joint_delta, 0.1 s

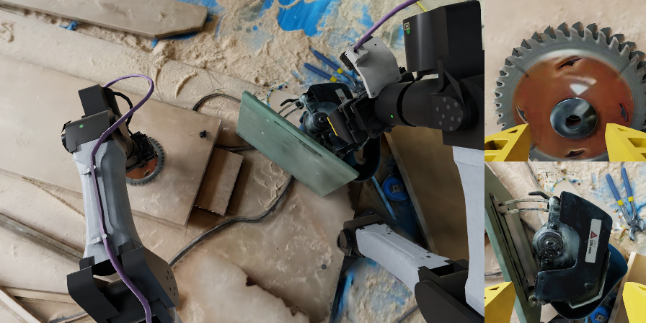R joints -25 69 94 -88 -6 -20, 213 -292 295, 45 -10 -89, -9 -99 7, 72. L joints -17 133 118 -69 -3 -11, 462 76 73, 14 2 -99, -11 -99 -4, 49. Camera 152 1 769, 21 -16 -96, -62 -78 0

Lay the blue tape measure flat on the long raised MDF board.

R288387395494445313474 L539308330522533565493
